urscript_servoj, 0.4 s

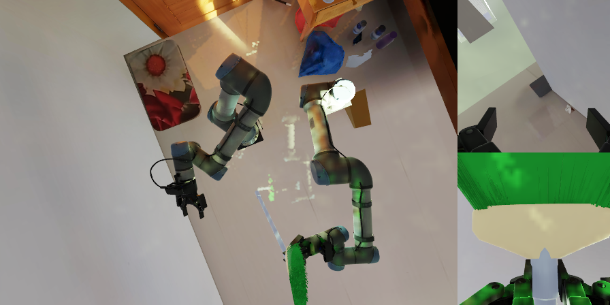R joints -286 -149 -36 84 32 -89, -550 282 904, 15 84 51, 95 -27 15, 24. L joints 33 -67 -131 6 134 22, -266 583 893, -96 23 -16, 28 81 -52, 87. Camera -63 222 2140, 0 10 -100, -37 -92 -9
servoj([-4.9991, -2.6076, -0.6238, 1.4718, 0.5535, -1.5495]) # right
rq_move(185) # right
servoj([0.5675, -1.1654, -2.2877, 0.1017, 2.3327, 0.3920]) # left
rq_move(1) # left

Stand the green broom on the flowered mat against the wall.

rq_move(254) # right
servoj([0.9238, -1.4924, -2.1948, 0.5653, 2.4642, 0.3180]) # left
